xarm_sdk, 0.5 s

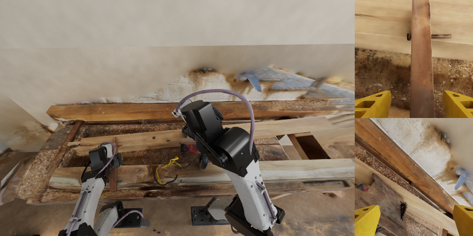R 260 -143 476, 86 -6 -51, 33 -69 65, 74. L 274 303 112, 65 15 -74, 22 -98 -1, 53. Camera -61 -54 871, 63 -1 -78, -3 -100 0
right.set_servo_cartesian([260.2, -142.8, 476.1, 128.1, -34.7, 62.0])
right.set_gripper_position(668)
left.set_servo_cartesian([273.8, 302.6, 111.6, -179.3, -41.9, 12.2])
left.set_gripper_position(475)

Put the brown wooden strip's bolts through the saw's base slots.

right.set_servo_cartesian([260.2, -142.8, 476.1, 128.1, -34.6, 62.0])
right.set_gripper_position(667)
left.set_servo_cartesian([274.1, 300.8, 108.4, -180.1, -41.2, 12.4])
left.set_gripper_position(467)
